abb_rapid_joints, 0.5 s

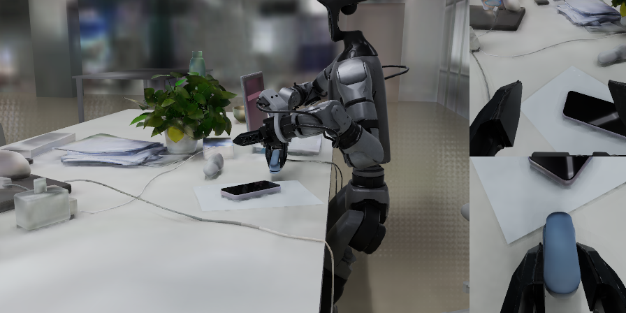R joints -53 -45 59 -23 44 50 25, 197 6 42, -4 62 -79, 99 -6 -10, 28. L joints 4 27 60 -36 -13 54 -70, 229 278 169, 88 -36 -29, -37 -93 5, 80. Camera 25 1381 373, 20 -95 -22, -98 -21 0
T_ROB_R: MoveAbsJ [-52.7,-44.6,59.4,-22.9,44.1,50.3,24.7], vmax, fine, tool0;
T_ROB_R: g_MoveTo 28.4;
T_ROB_L: MoveAbsJ [4.4,27.3,60.5,-36.1,-13.5,54.1,-70.2], vmax, fine, tool0;
T_ROB_L: g_MoveTo 79.8;

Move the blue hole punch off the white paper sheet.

T_ROB_R: MoveAbsJ [-61.0,-40.3,71.4,-9.9,30.2,33.7,44.2], vmax, fine, tool0;
T_ROB_R: g_MoveTo 0.0;
T_ROB_L: MoveAbsJ [8.6,25.8,51.6,-35.3,-12.6,42.8,-74.8], vmax, fine, tool0;
T_ROB_L: g_MoveTo 60.0;
